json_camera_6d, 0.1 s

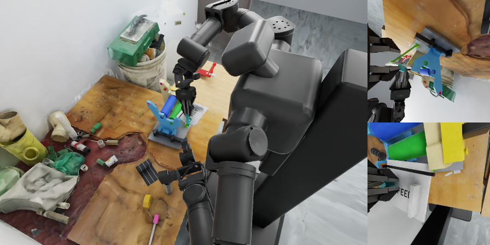R 21 -48 1074, 11 89 44, 88 11 -45, 11. L 9 93 985, -11 -60 79, -30 -74 -60, 28. Camera 1028, 0 -58 -82
{"right": {"position": [0.021, -0.048, 1.074], "rotation": [0.453, -0.438, 0.776, 0.884, 0.111, -0.454], "gripper": 0.011}, "left": {"position": [0.009, 0.093, 0.985], "rotation": [-0.946, 0.309, 0.100, -0.305, -0.739, -0.600], "gripper": 0.028}}

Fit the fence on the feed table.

{"right": {"position": [0.024, -0.043, 1.068], "rotation": [0.448, -0.428, 0.785, 0.886, 0.091, -0.455], "gripper": 0.000}, "left": {"position": [0.029, 0.074, 0.999], "rotation": [-0.961, 0.246, 0.126, -0.265, -0.691, -0.673], "gripper": 0.028}}
